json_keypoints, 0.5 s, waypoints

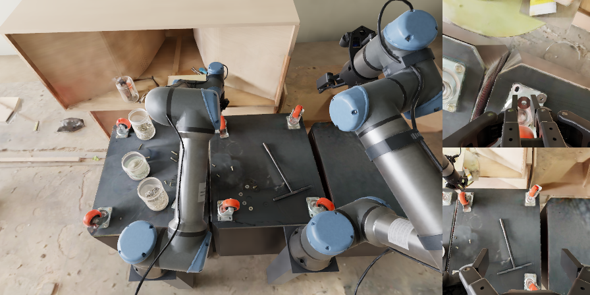R 373 -332 556, 46 2 -89, 2 -100 -1, 88. L 742 32 61, 0 1 -100, 37 -93 -1, 18. Camera -184 28 1089, 56 0 -83, -4 -100 -2
{"right": {"points": [318.3, -334.3, 663.0, 371.9, -278.0, 556.9, 374.6, -385.6, 555.7]}, "left": {"points": [742.4, 30.9, 180.8, 748.9, 14.3, 60.6, 735.0, 49.5, 60.9]}}

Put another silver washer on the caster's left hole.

{"left": {"points": [738.6, 39.6, 175.2, 742.5, 31.2, 55.1, 735.1, 49.8, 55.3]}}
